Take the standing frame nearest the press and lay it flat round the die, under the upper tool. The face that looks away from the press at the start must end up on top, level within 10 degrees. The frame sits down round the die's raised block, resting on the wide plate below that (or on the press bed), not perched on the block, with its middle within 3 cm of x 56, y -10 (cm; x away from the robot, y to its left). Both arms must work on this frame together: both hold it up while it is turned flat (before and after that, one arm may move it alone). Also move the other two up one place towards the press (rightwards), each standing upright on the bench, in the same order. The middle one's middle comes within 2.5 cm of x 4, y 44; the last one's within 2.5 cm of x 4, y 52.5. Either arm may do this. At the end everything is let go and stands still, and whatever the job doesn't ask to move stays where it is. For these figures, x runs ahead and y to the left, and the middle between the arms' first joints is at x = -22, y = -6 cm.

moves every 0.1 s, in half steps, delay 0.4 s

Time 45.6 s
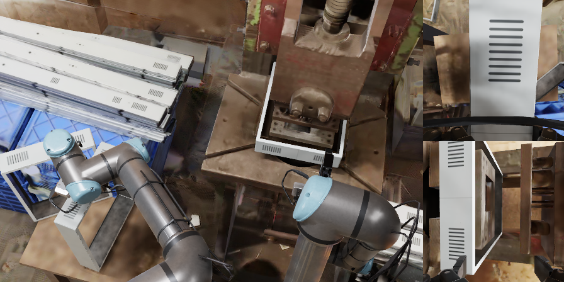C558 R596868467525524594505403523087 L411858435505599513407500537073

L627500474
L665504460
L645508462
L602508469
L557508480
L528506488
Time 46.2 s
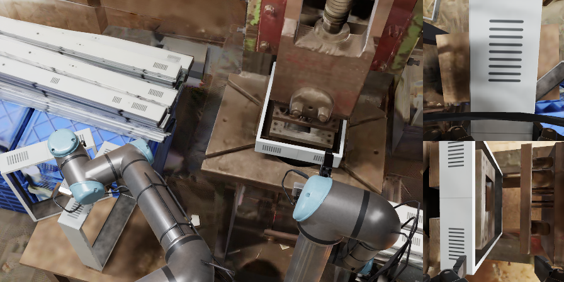C558 R596868467525524594505403523087 L416857434505599514407499537073

L513504493
L505504495
L502504498
hold
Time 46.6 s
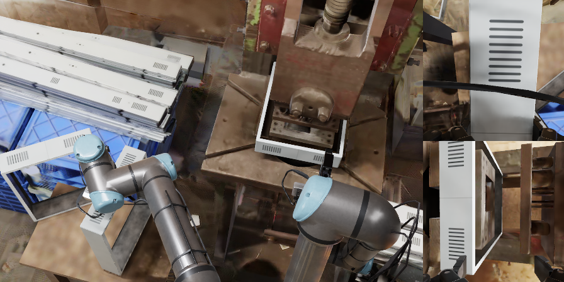C558 R596868467525524594505403523087 L431857430505599514407499537073

hold
hold
L498510500
L498520500
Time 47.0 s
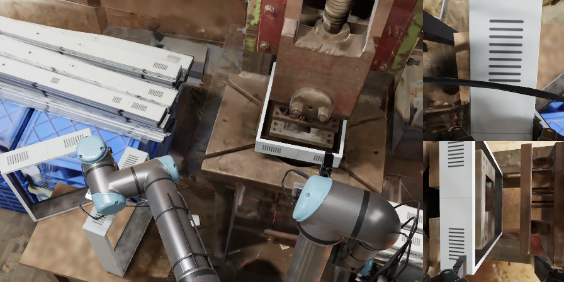C558 R596868467525524594505403523087 L432858430505599514407500537073

L498522500
L498522500
L498516500
L498512500
L498508500498500498515
L498504500498500498515
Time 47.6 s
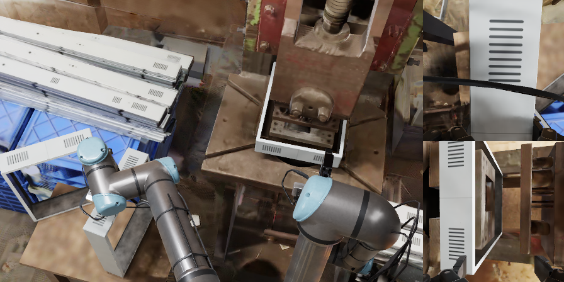C558 R596868467525524594505403523087 L432859430505599514407500537073

L498502500498500500515
L498500500500500500515
L498488502500500500515
L498478500
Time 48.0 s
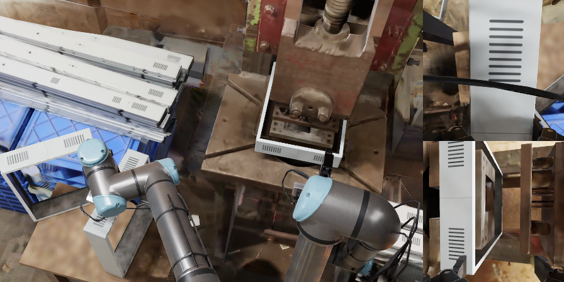C558 R596868467525524594505403523087 L432861430505599513407500537073

L498444500
L498414500
L498422500
L500440500
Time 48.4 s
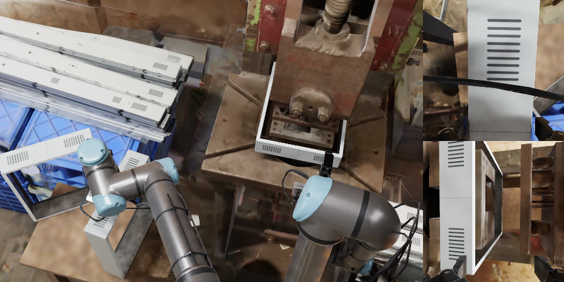C558 R596868467525524594505403523087 L432861430505599513407500537087

L500464500
L500480500
L500490500
L500494500
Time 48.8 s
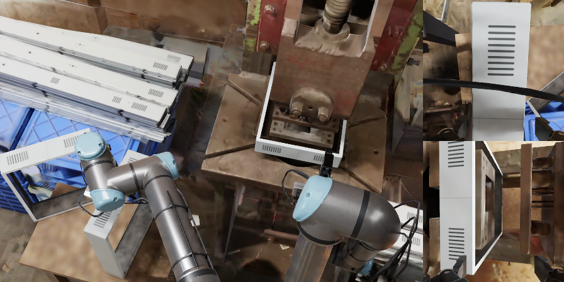C558 R596868467525524594505403523087 L432854430505599513407500536088

hold
hold
hold
hold
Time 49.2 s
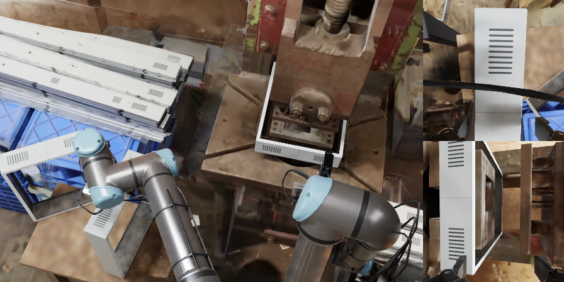C558 R596868467525524594505403523087 L432850430505599513407500536088

L495498505500502500500
L483494516498508502500
L463488530499518504500
L439482549496530509500
L413478566494542511500
L388476584493552514500
L366478596491560516500
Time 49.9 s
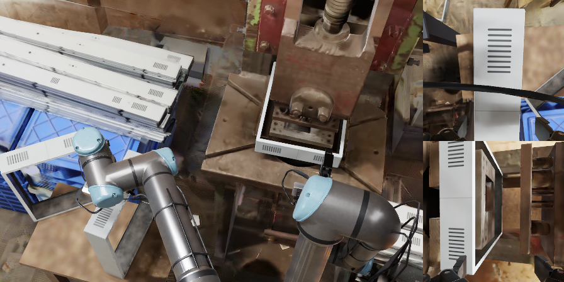C558 R596868467525524594505403523087 L432849430505599513407500537088

L348484604489566516500
L334494607487572515500
L325504605485574515500
L322516599484574513500
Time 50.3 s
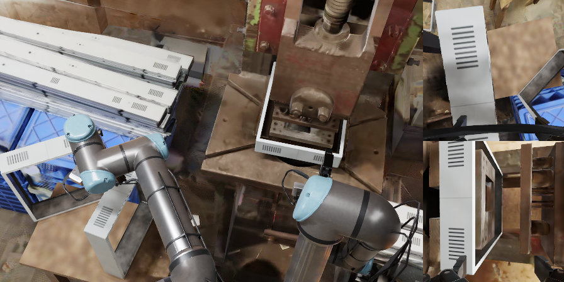C558 R596868467525524594505403523087 L424847436503599511413497549088

L324526589484572511500
L334534576486566509500
L352538565485558507500
L375536550487548505500
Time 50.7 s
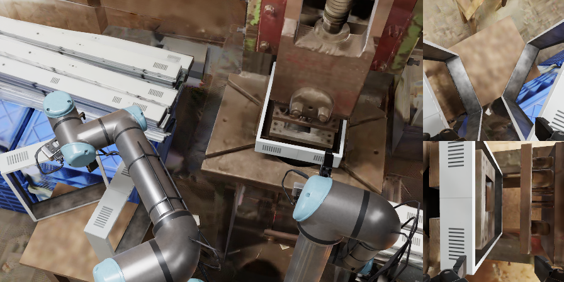C558 R596868467525524594505403523087 L403844450498600506433495574088

L407530535490536502500
L439522522492522502500
L466516511496514501500
L483510506498506500500
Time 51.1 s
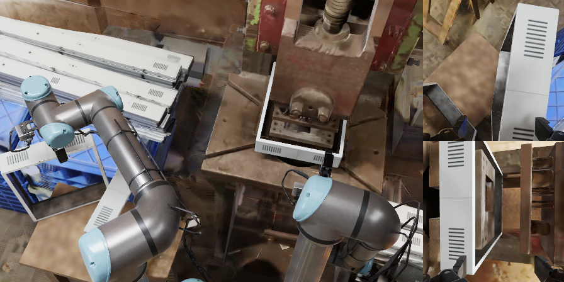C558 R596868467525524594505403523087 L384847460495600501456497590088

L490508502
L494506501
L496504501
L498504500
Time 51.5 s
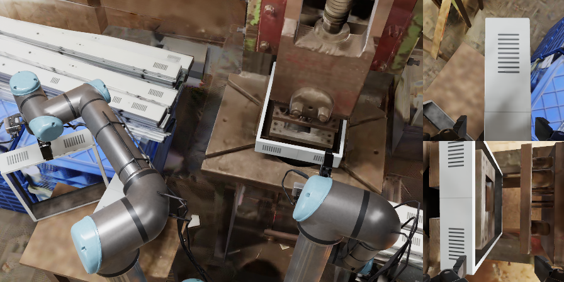C558 R596868467525524594505403523087 L375850464494600498466500594088

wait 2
L493510507500498500500
L489518515500494500500
L485520517500494500500
L489526515500494500500
L492532510
L495534505
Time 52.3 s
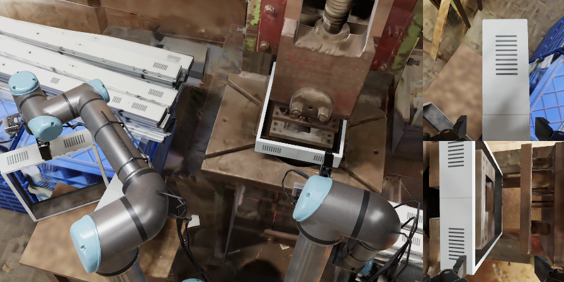C558 R596868467525524594505403523087 L374850464494600498467500595088

L496536503
L498536500
L500534500
L500532498
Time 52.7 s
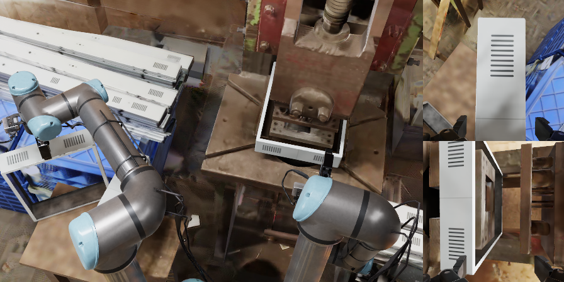C558 R596868467525524594505403523087 L373853466494600498465500594088

L500528498
L500526498
L500524498
L500518500
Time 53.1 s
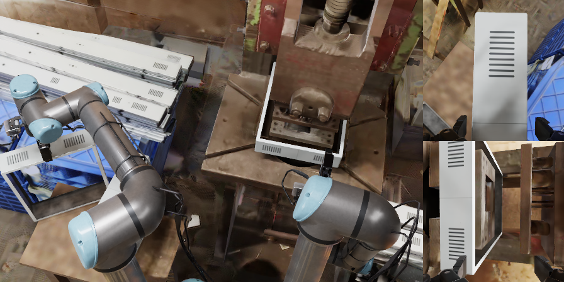C558 R596868467525524594505403523087 L372856466494600498465500594088

L500514500498500500468
L500510500498500500468
L502508498498500500468
L502506500
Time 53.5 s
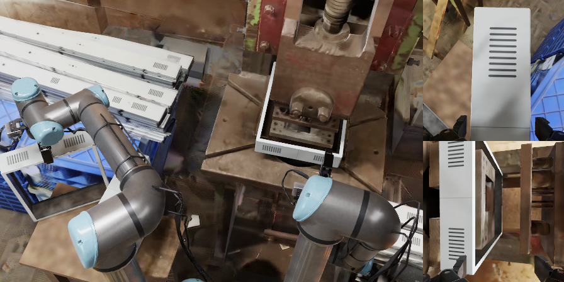C558 R596868467525524594505403523087 L372860466494600498465500594088

L502506500500500500476
L502506500500500500483
L502488500500500500483
L502470500500500498483
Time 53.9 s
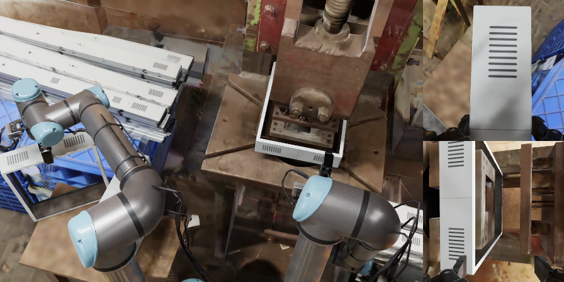C558 R596868467525524594505403523087 L372861466493600498465500594076

L502470498
L502472500
L500482500
L500490500
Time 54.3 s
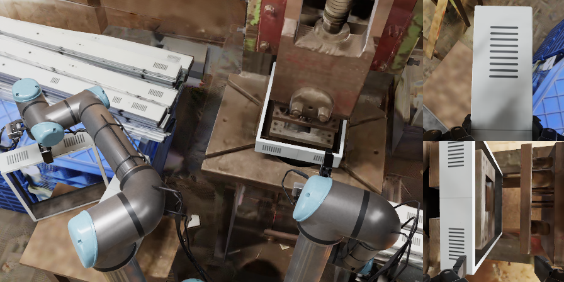C558 R596868467525524594505403523087 L372861466493600497465500594073

L500494500
L500496500
L500496500
hold
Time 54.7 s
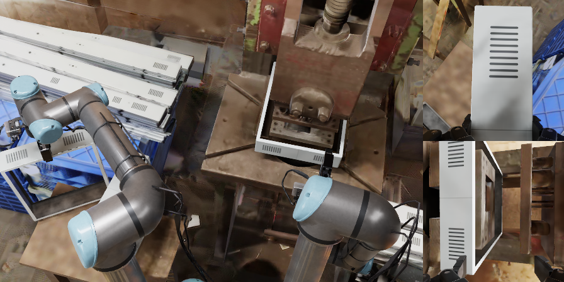C558 R596868467525524594505403523087 L372858466494600497465501594073

L504496497500496500490
L514494489500490500490
L530492478500480500490
L551488461500468500490
L571488447500454500490
L586488432502444500490
L600490419502434500490
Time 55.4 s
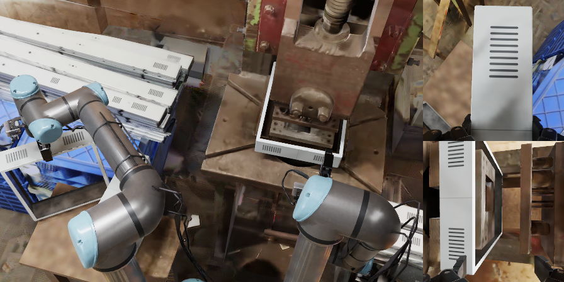C558 R596868467525524594505403523087 L373857466494600497464501593073

L608494409502428500490
L611498402500424500490
L612502398500424500490
L606508399498426500490
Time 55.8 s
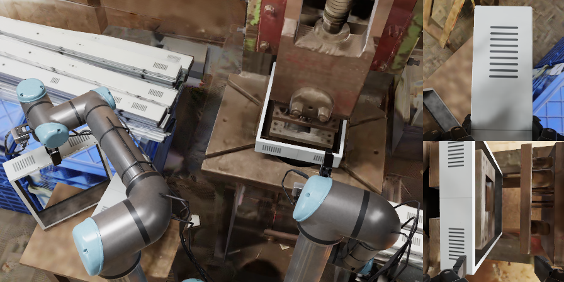C558 R596868467525524594505403523087 L380856460495600496448500586073

L599512403498430500490
L586514411498438500490
L570514425498448500490
L554512444500462500490
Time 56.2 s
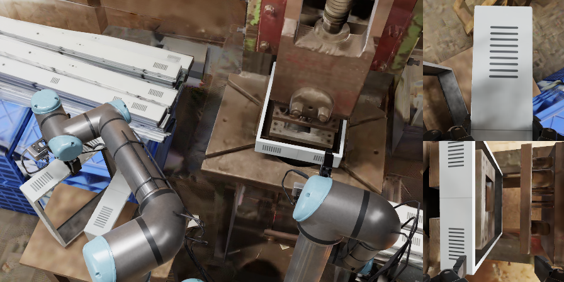C558 R596868467525524594505403523087 L393855449496600495425500566073

L535508462500474500490
L520506480500486500490
L512504489500492500490
L505502495
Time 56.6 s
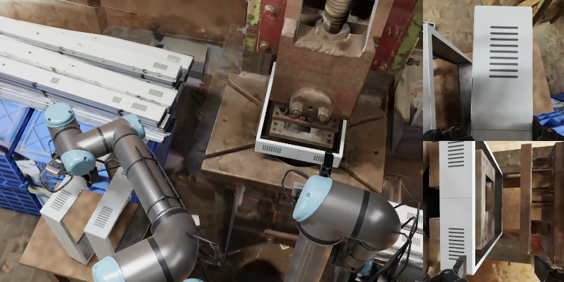C558 R596868467525524594505403523087 L403856438497600494410500544073

L504502497
hold
hold
L502510500
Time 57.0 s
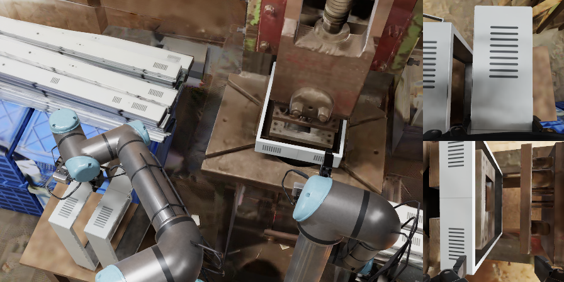C558 R596868467525524594505403523087 L407857435498600493407500537073

L502520500
L502522500
L500522500
L500516500
L500512500
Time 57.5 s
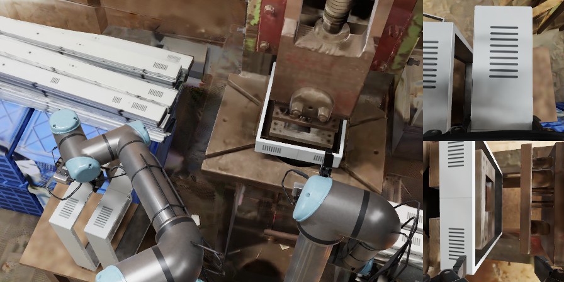C558 R596868467525524594505403523087 L407858434498600493407500536073

L500510500500500500514
L500506500500500500513
L500506500500500500513
L500504500500500500513
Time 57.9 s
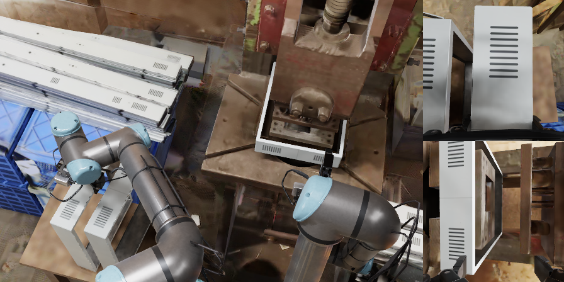C558 R596868467525524594505403523087 L407860434498600494407500536073

L500492500500500500512
L500480500
L500446500
L500414500
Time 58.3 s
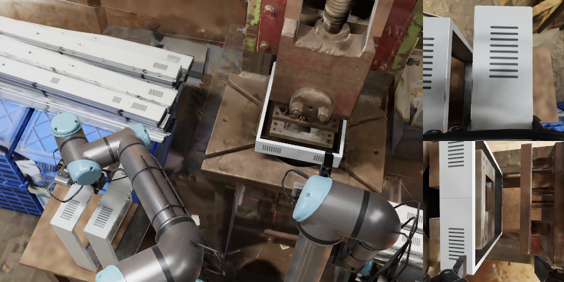C558 R596868467525524594505403523087 L407860434498600494407500536080

L500376500
L502350500
L502376500
L502410498
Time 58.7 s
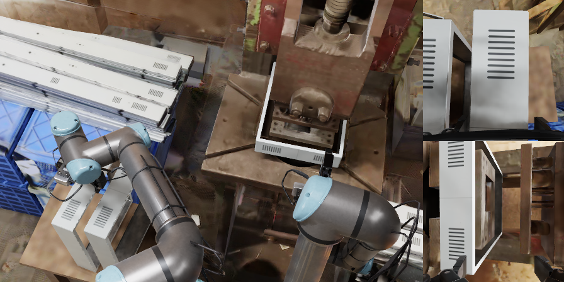C558 R596868467525524594505403523087 L407859434498600494407500536086

L502448498
L502474498
L500488500
L500494500
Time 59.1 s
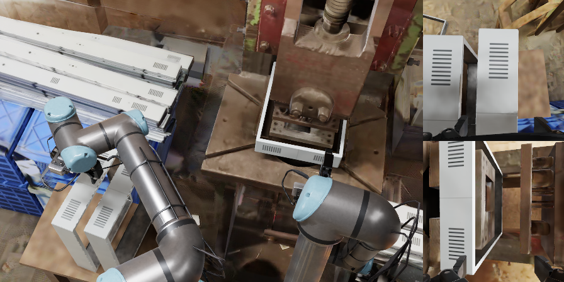C558 R596868467525524594505403523087 L407843435498600494407500536085

hold
hold
hold
hold
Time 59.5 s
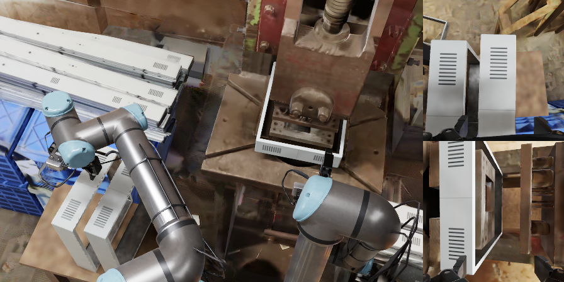C558 R596868467525524594505403523087 L407838434498600494407500536085

hold
hold
hold
hold
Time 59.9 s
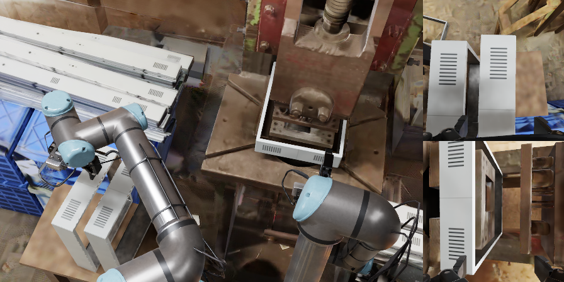C558 R596868467525524594505403523087 L407838434498600494407500536085

hold
hold
hold
hold
